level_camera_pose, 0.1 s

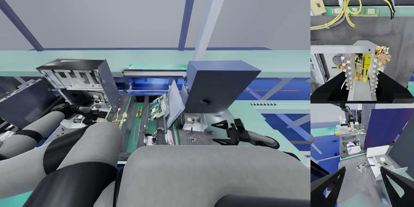R 330 466 225, -88 34 33, 35 0 94, 90. L -414 551 338, 14 99 -2, -3 -2 -100, 48. Base. Camera 603, 0 72 70, 100 1 0
R583616306412534533535500594090 L397638334514599498497498400048 B500500500

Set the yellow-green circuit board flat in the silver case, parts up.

R583616306412534533535500594089 L396639339514599498498498400030
